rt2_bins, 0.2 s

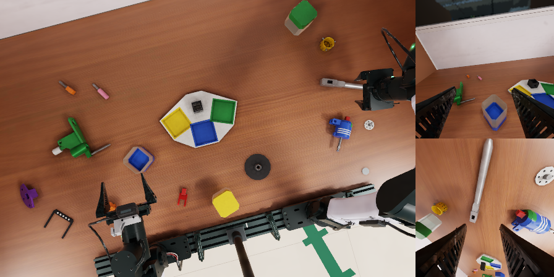R 316 -442 95, 21 8 -98, -97 14 -19, 57. L 241 244 184, 100 -3 -6, -4 -99 -13, 94. Camera 263 22 888, 4 -1 -100, -26 -97 0

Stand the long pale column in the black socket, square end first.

0 134 112 122 149 147 109 102 128 128 128 128 128 128 0
